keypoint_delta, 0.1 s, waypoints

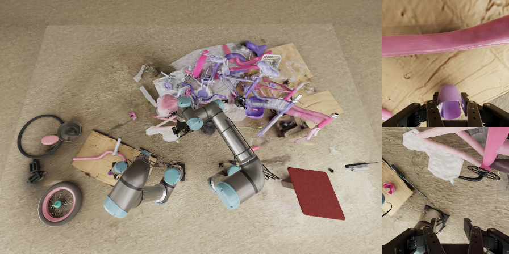R -51 960 195, -9 91 -40, 90 25 36, 54. L -627 1215 -84, -55 82 -17, 29 0 -96, 44. Camera 1248, 2 97 25, 100 -2 0

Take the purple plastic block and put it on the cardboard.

R501501499495498500502501504 L500500500508500479495500522
